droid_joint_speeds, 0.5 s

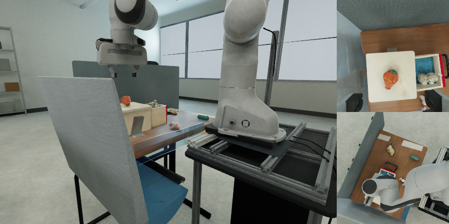R joints 24 -6 3 -151 0 145 76, 378 189 227, 0 -1 -100, -7 -100 1, 77. Camera -238 576 229, 68 -70 -22, -72 -70 0

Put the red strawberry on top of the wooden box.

[-0.01, 0.00, 0.01, 0.00, 0.00, 0.00, 0.00, 0.00]
